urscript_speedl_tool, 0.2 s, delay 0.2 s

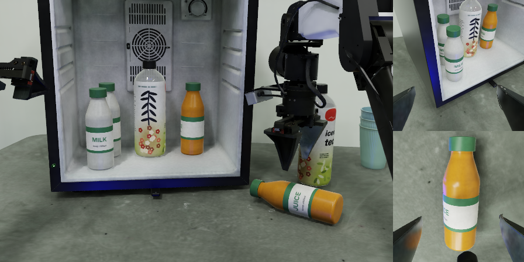R 185 240 737, 0 100 -1, 60 1 80, 79. L -279 96 660, 35 38 86, 93 0 -37, 87. Camera 346, 0 25 97, 100 0 0

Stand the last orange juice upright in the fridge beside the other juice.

speedl(in_tool([0.000, 0.000, 0.000, 0.01, 0.00, 0.00]), a=5) # right
rq_move(29) # right
speedl(in_tool([-0.002, -0.001, 0.001, 0.00, 0.00, 0.00]), a=5) # left
rq_move(0) # left
